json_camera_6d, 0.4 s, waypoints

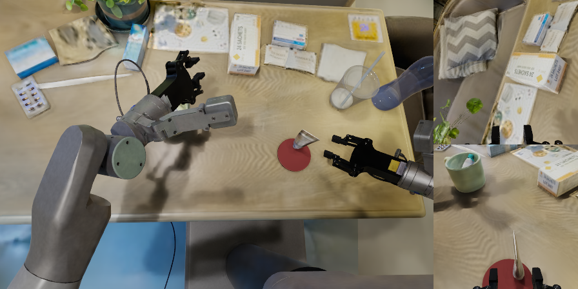R 264 8 631, -80 -36 48, 55 -75 37, 37. L -43 -150 570, 43 -65 62, 29 76 59, 26. Camera 707, 8 -27 -96
{"right": {"position": [0.264, 0.008, 0.631], "rotation": [-0.226, -0.558, -0.799, 0.554, -0.748, 0.366], "gripper": 0.037}, "left": {"position": [-0.043, -0.150, 0.570], "rotation": [0.854, 0.075, -0.515, 0.288, 0.757, 0.587], "gripper": 0.026}}

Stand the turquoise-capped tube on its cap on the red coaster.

{"right": {"position": [0.264, 0.008, 0.631], "rotation": [-0.226, -0.558, -0.799, 0.554, -0.748, 0.366], "gripper": 0.038}, "left": {"position": [-0.062, -0.163, 0.581], "rotation": [0.868, 0.358, -0.345, -0.189, 0.880, 0.436], "gripper": 0.027}}
